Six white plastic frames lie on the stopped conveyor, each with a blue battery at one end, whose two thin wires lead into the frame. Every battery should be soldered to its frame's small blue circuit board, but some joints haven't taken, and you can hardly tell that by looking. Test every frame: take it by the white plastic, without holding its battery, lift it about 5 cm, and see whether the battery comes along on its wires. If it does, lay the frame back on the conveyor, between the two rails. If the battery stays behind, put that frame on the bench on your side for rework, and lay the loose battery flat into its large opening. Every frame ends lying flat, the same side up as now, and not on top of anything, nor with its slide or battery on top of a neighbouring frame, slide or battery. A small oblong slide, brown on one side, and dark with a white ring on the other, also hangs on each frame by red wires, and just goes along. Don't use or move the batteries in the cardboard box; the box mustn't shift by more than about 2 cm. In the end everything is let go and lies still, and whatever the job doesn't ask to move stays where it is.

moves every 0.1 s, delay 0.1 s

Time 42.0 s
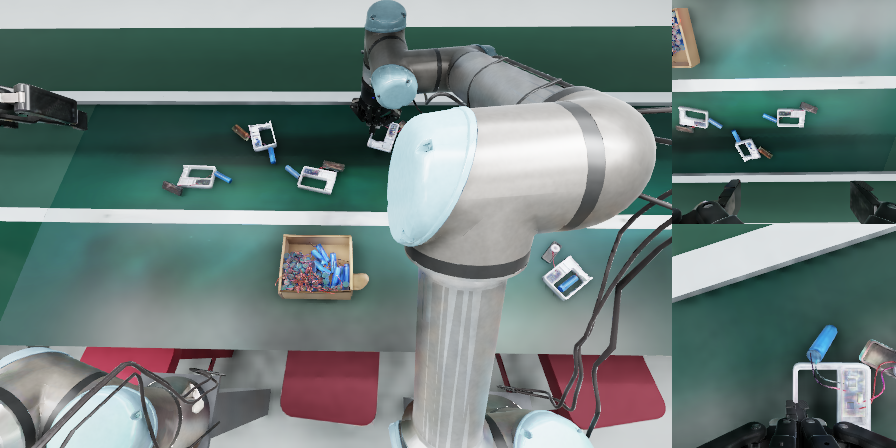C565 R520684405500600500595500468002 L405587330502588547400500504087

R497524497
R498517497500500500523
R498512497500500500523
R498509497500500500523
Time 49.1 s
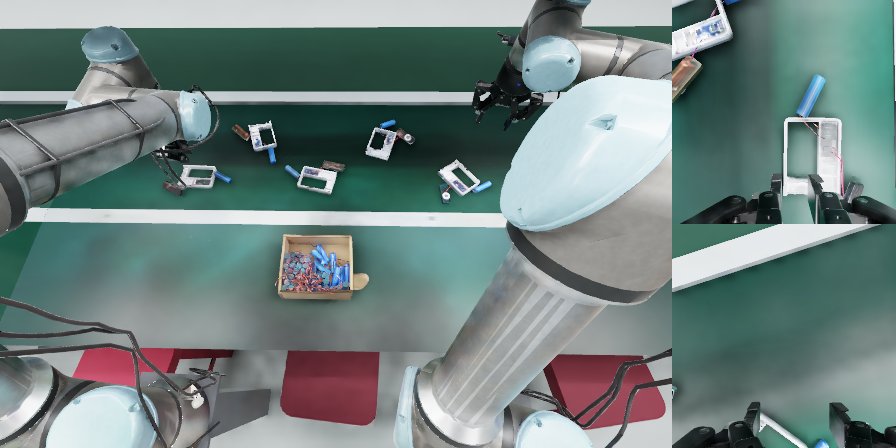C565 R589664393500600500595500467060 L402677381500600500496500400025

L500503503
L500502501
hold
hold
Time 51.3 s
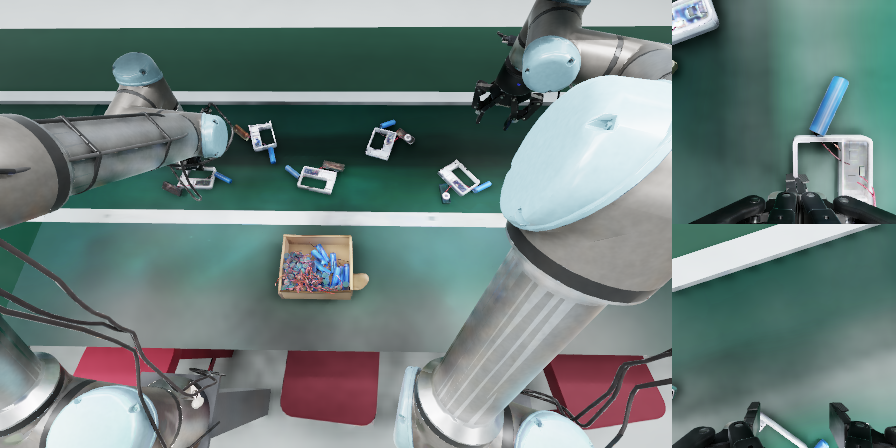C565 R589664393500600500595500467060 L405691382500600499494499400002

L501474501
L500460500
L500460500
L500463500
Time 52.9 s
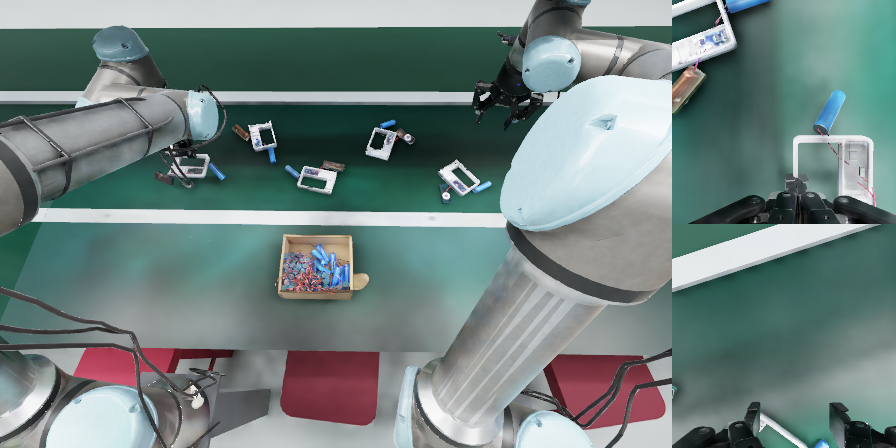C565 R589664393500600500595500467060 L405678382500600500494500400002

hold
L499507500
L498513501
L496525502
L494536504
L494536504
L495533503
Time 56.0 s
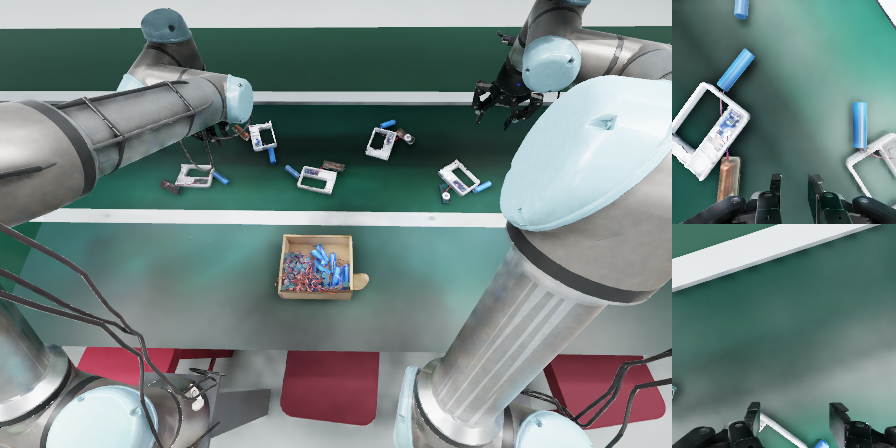C565 R589664393500600500595500467060 L427679399500600500430500429025

L584501550499554500500
L567502539500539500500
L551501529500527500500
L534501518500517500500
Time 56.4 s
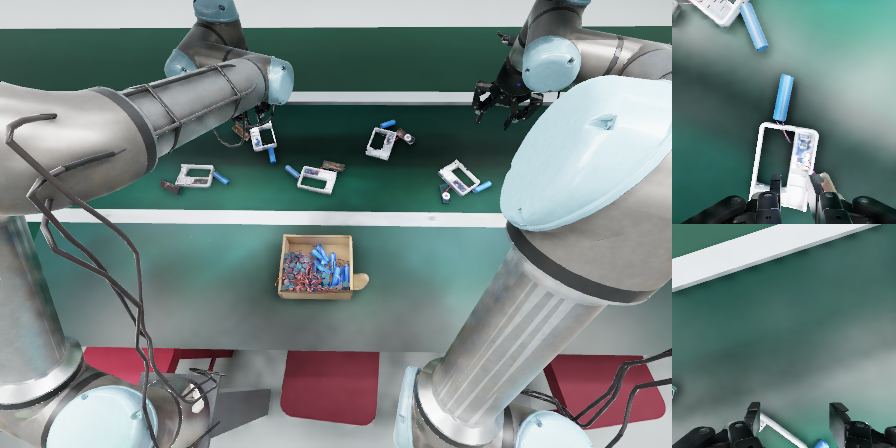C565 R589664393500600500595500467060 L443679409500600500408500461025

L522501511500510500500
L513500506499506500500
L508500503
L504500501
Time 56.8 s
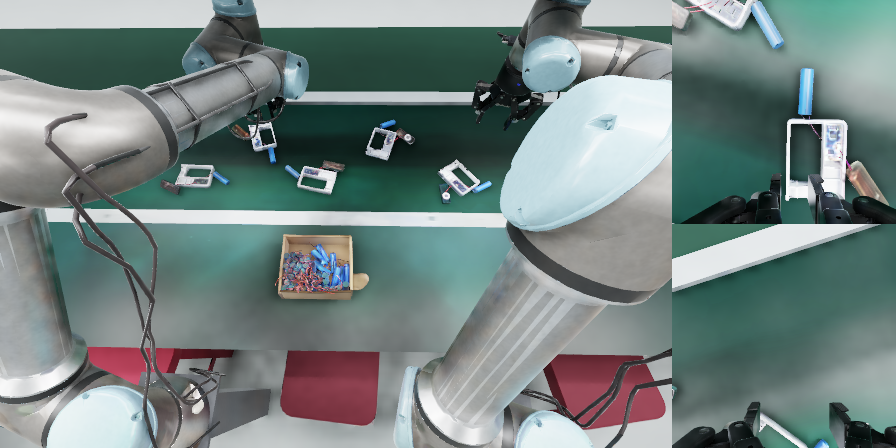C565 R589664393500600500595500467060 L450679413500600501404500471025

L503500500
hold
hold
hold
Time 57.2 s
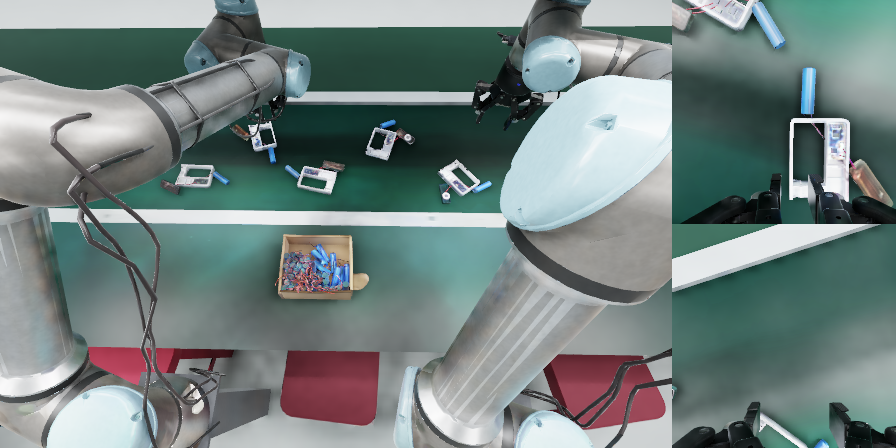C565 R589664393500600500595500467060 L450679413500600500404500472025

hold
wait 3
L500504497
L501508494
L501520492
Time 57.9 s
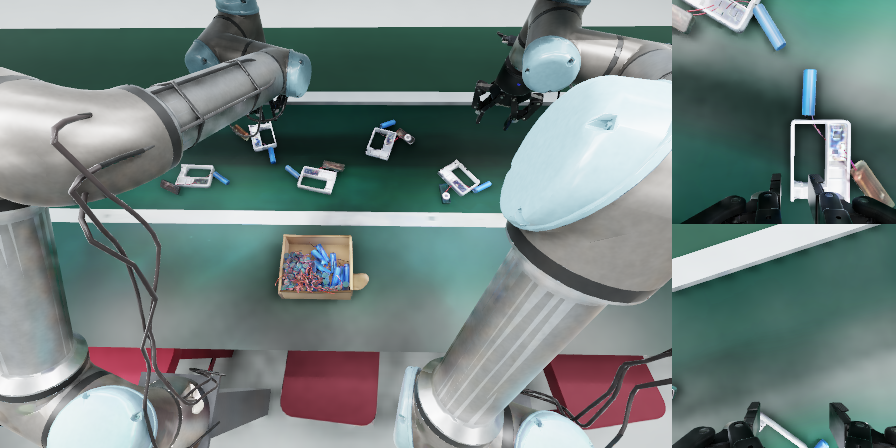C565 R589664393500600500595500467060 L451679413500600499404500472025

L502530491
L501532493
L501533495
L501527498501500500495
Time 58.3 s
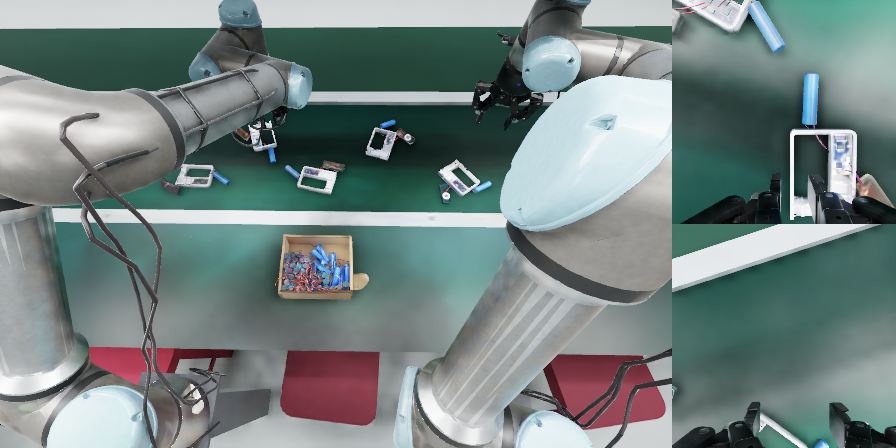C565 R589664393500600500595500467060 L451685411500600499404500472025

L500523499501500500495
L500515500501500500475
L500509500501500500475
L500504501500500500477
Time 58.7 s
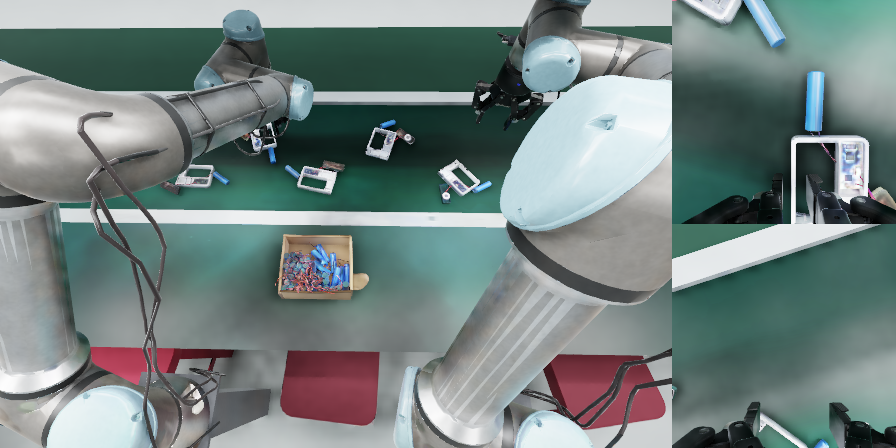C565 R589664393500600500595500467060 L451691410500600500404500472020

L500502501500500500480
L500495501500500500488
L500488501
L499474500
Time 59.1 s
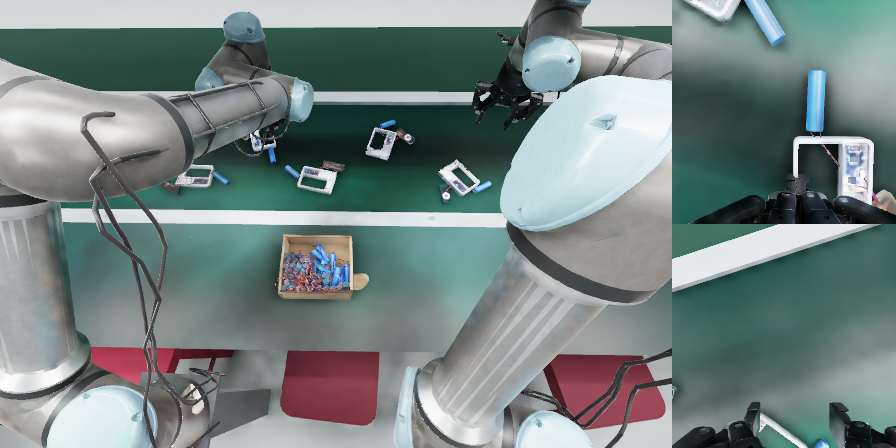C565 R589664393500600500595500467060 L451691410500600500404500472002

L500460500
L500459501
L500463501
L500472501
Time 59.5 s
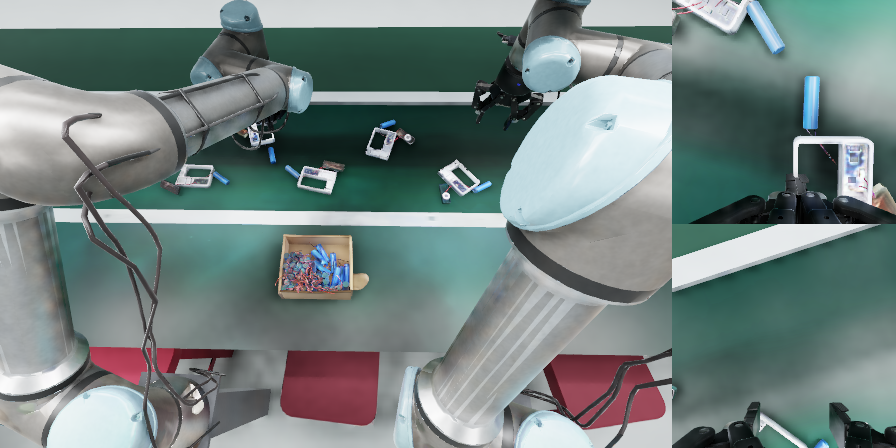C565 R589664393500600500595500467060 L451683410500600499404500472002

L500480501
L500487501
L500491501
L500494501
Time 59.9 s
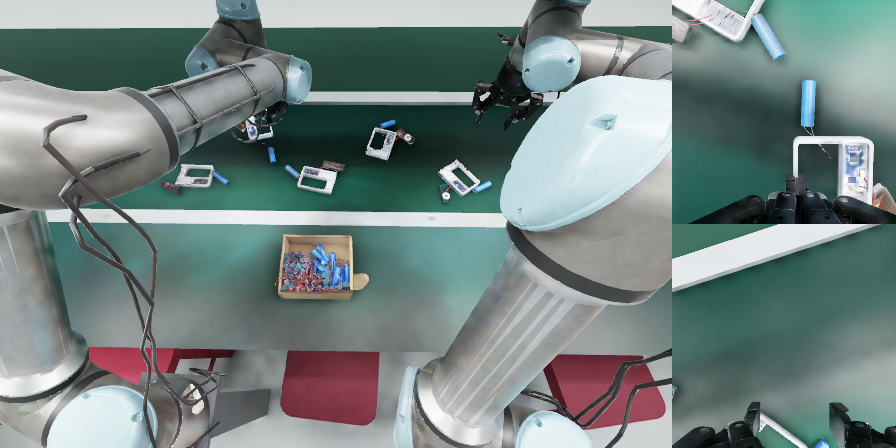C565 R589664393500600500595500467060 L451680410500600499404500472002

L500495501
L500497501
L499498500
hold
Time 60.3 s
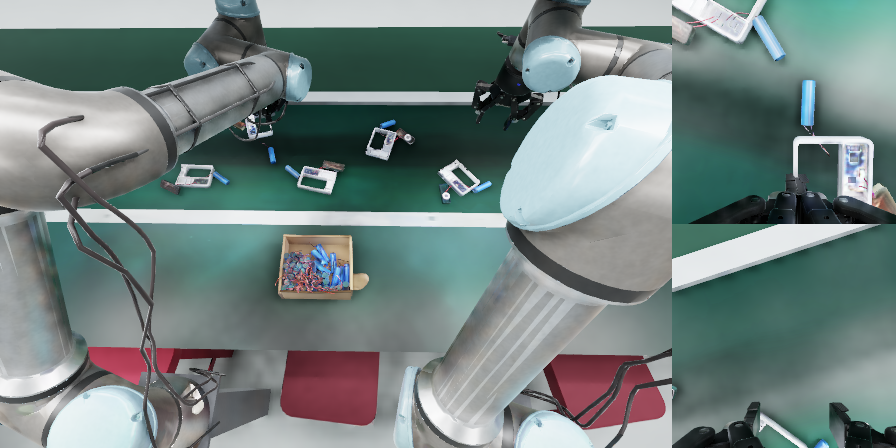C565 R589664393500600500595500467060 L451678410500600500404500472002

hold
hold
hold
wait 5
L500499494
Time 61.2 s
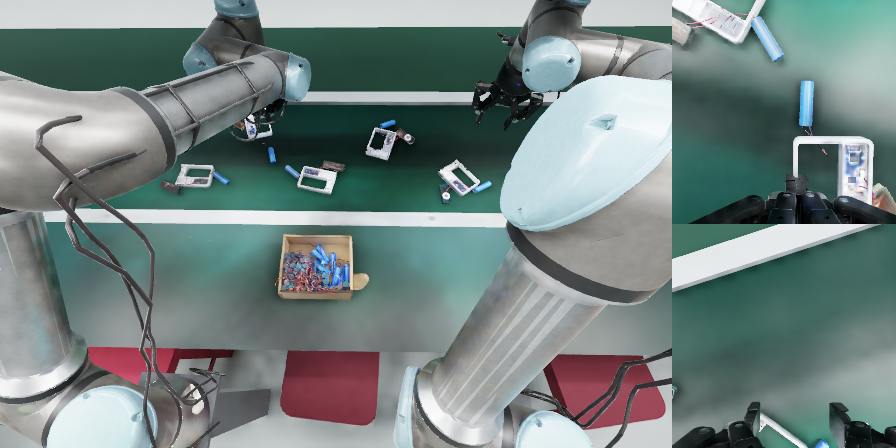C565 R589664393500600500595500467060 L451678410500600500404500472002

L500498487
L498496466
L497493448
L496491426
L494490410
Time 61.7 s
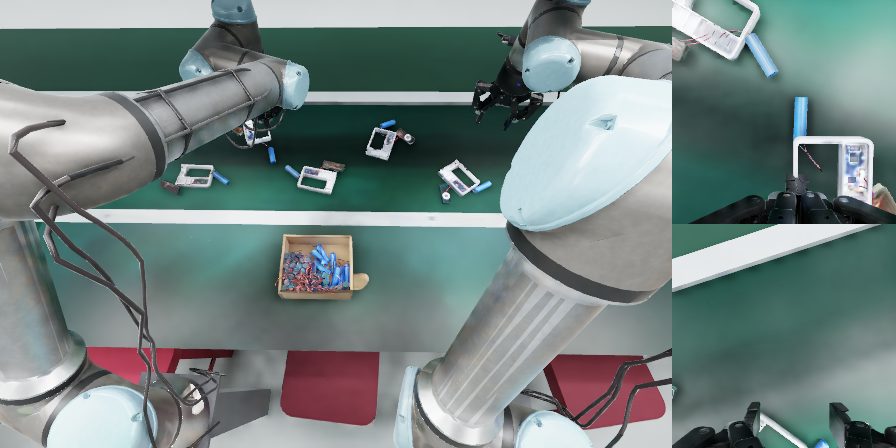C565 R589664393500600500595500467060 L450678401500600500404500472002

L493490399501500500498
L492490392
L492491389
L491492388
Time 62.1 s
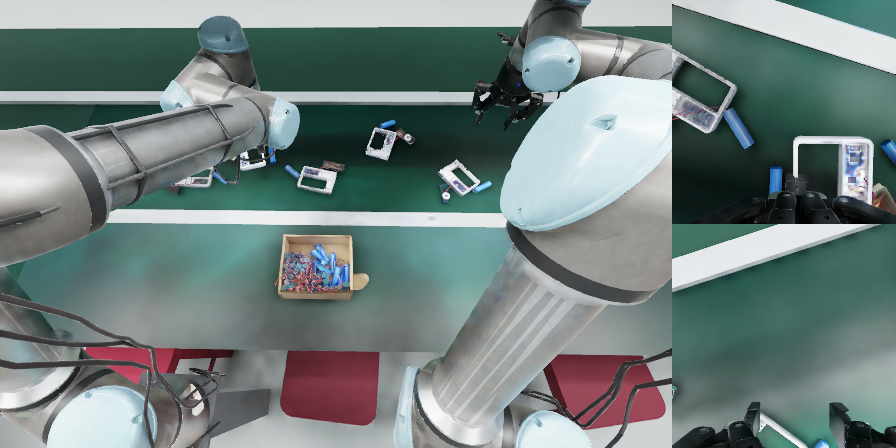C565 R589664393500600500595500467060 L449675381500600500404500472002

L491495388502500500498
L491497388
L491501388
L491505388
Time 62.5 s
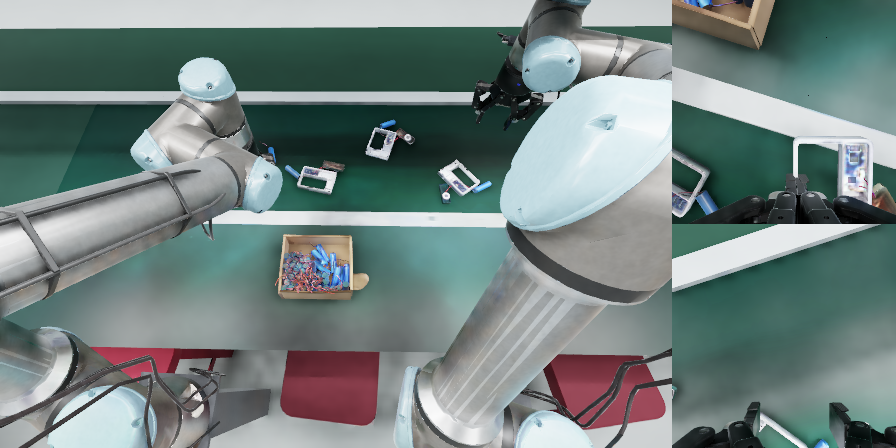C565 R589664393500600500595500467060 L448674354500600501404500472002

L491516396
L491526405
L493536430
L495544452
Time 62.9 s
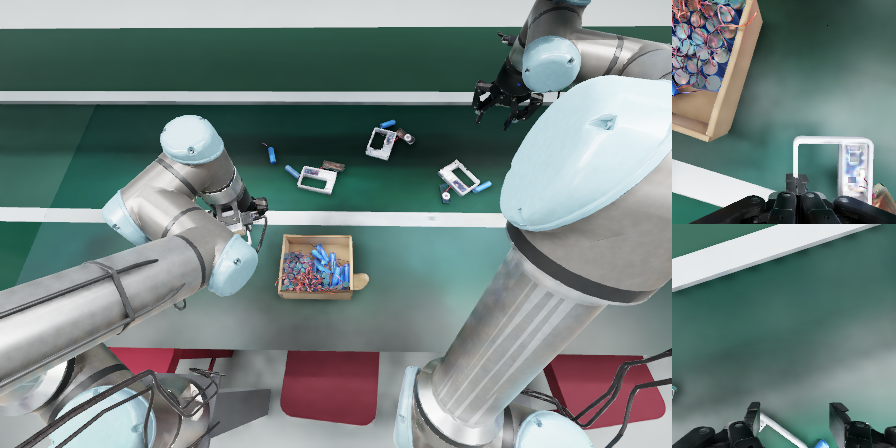C565 R589664393500600500595500467060 L446677326500600502404501472002

L497539472
L498533485
L499523492501500500523
L499514496501500500523
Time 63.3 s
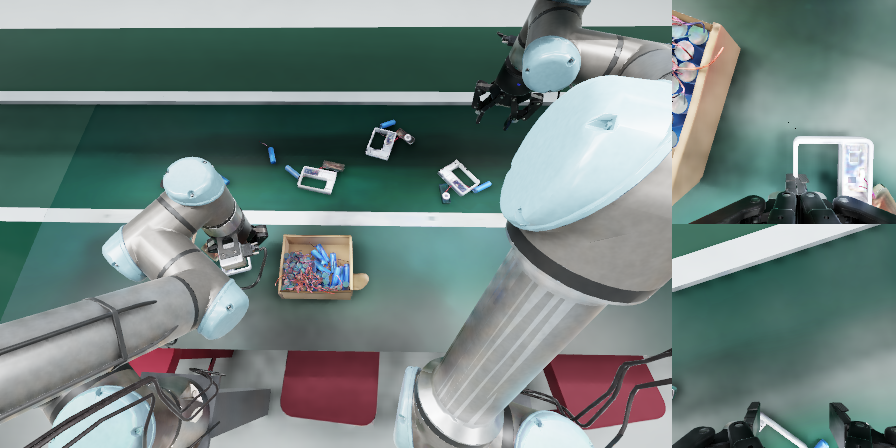C565 R589664393500600500595500467060 L445686320500600502404501472002

L500508498501500500523
L500504499500500500523
L500502500500500500515
hold
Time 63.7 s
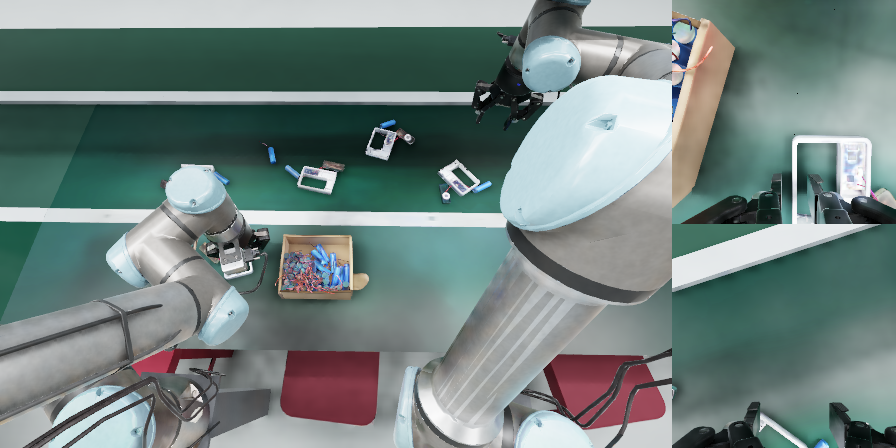C565 R589664393500600500595500467060 L445688319500600503404501472025

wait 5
L500494500
L500488500
L501475506
L501464512
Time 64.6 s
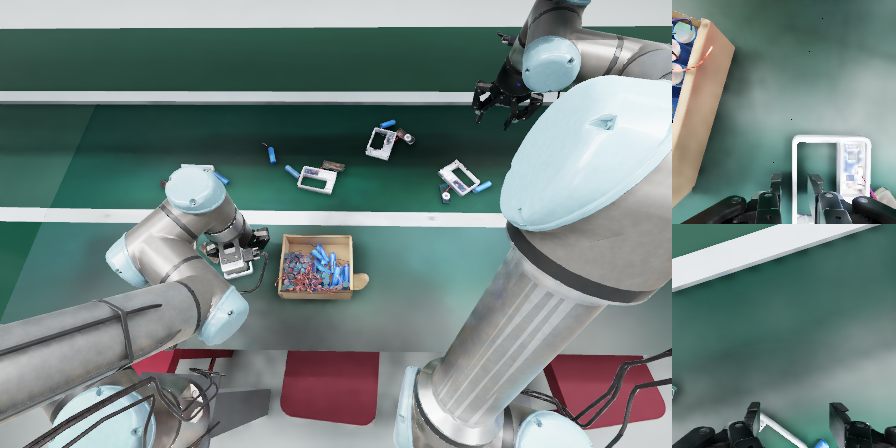C565 R589664393500600500595500467060 L445687319500600503404501472025

L503463533
L504466553499501500500
L506476573
L507487587499502501500
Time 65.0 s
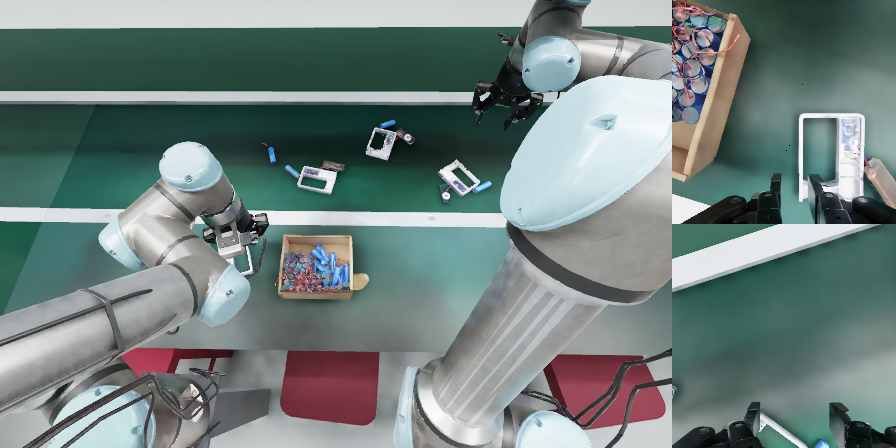C565 R589664393500600500595500467060 L446679326500600503404501473025

L507495595499502501500
L507501600499503501500
L507503602498503500505
L507505603498503500505
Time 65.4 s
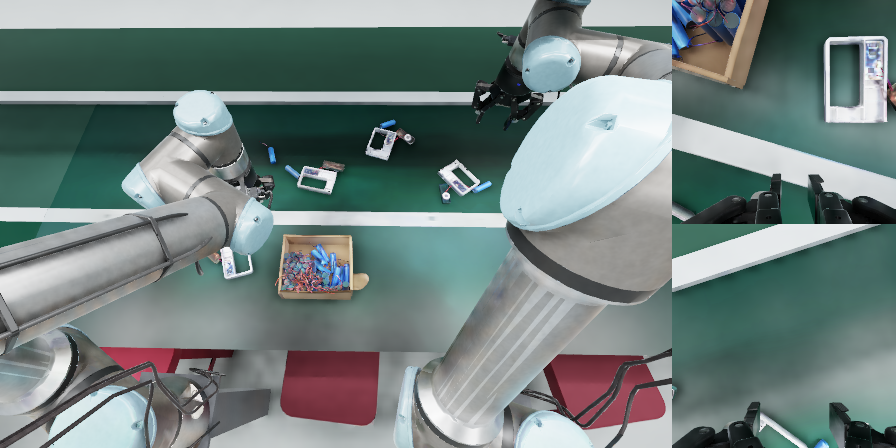C565 R589664393500600500595500467060 L448677351500600502403500475025

L507506604498502500506
L507506604498502500506
L507506597
L506505590
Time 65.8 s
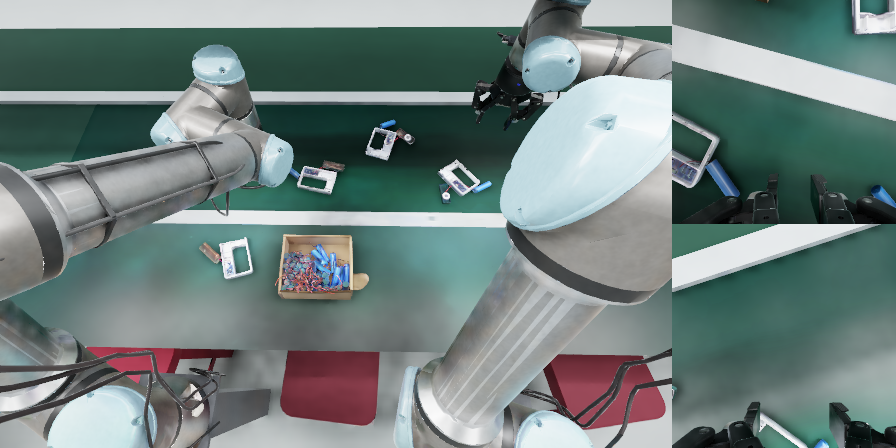C565 R589664393500600500595500467060 L449678373500600501403500476030

L505504570
L503503552
L502503533
L501502521
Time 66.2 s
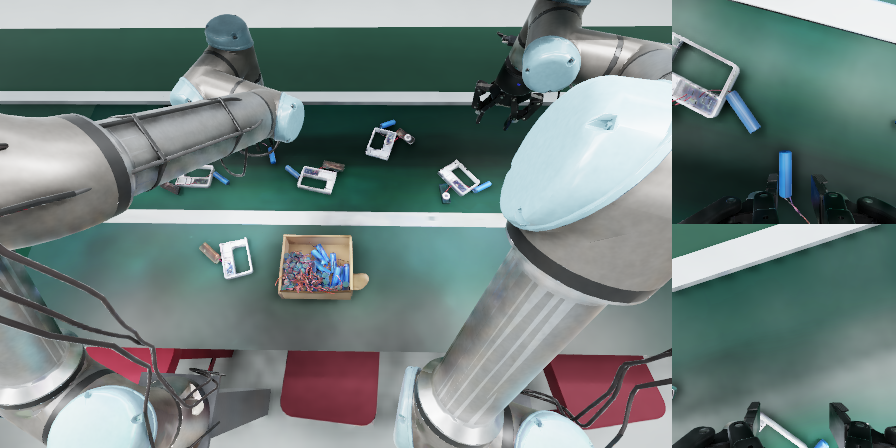C565 R589664393500600500595500467060 L451679391500600500403500477030

L501501512
L501501506
L500500503
L500500501
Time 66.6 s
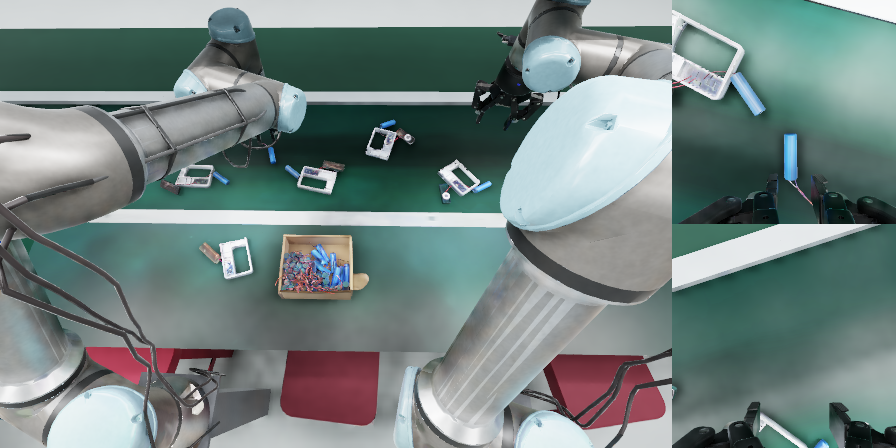C565 R589664393500600500595500467060 L451679395500600500403500477030

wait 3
L501505496
L502509493
L503521490
L504531488
